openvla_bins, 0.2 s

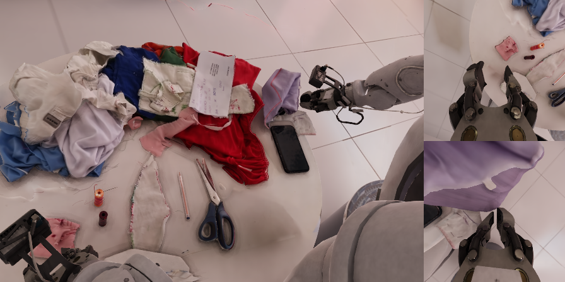R 295 -122 1185, -78 10 61, 36 -73 58, 5. L -257 202 589, -67 6 74, 58 -58 57, 40. Camera 822, 28 -51 -81

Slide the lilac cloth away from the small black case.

123 129 131 129 127 127 10 128 128 128 128 128 128 89
